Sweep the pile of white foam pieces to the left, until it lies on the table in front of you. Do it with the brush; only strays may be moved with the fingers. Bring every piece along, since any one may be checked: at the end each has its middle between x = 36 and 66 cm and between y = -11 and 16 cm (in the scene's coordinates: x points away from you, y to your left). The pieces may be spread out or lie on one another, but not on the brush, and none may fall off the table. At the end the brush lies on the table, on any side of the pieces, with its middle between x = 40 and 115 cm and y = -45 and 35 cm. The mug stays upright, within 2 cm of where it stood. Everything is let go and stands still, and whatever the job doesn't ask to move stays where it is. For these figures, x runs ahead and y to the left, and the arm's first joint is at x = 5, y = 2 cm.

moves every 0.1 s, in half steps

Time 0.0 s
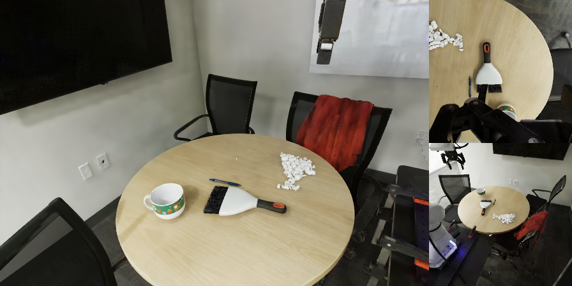C529 R549529371495600506466503406088e661459315

R495528509
R490556518501500502500
R484582527500500504500
R487572526
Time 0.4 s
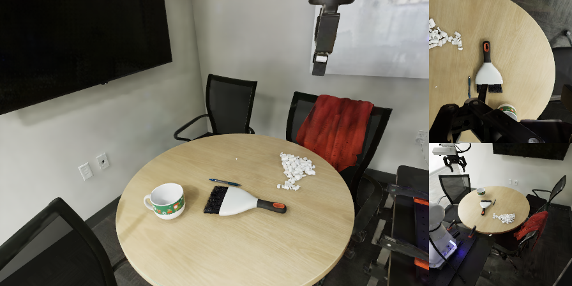C529 R548536372494600506466503406088e660458315

R488576527
R486576531502498504500
R485584533502498505500
R489568529
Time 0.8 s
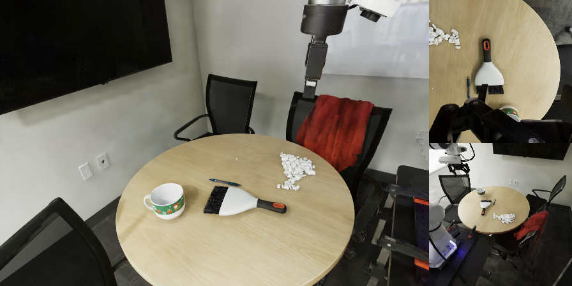C529 R546548375492600506465502406088e656457318

R490572531
R487574534502498504500
R484584538502498505500
R491570533
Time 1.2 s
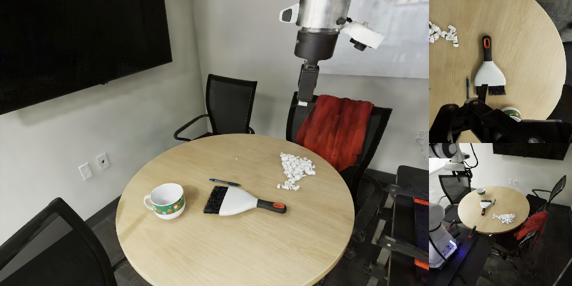C529 R544559379490599506465502406088e651456321

R491574533
R487576534502498504500
R484584538
R489570534502498504500
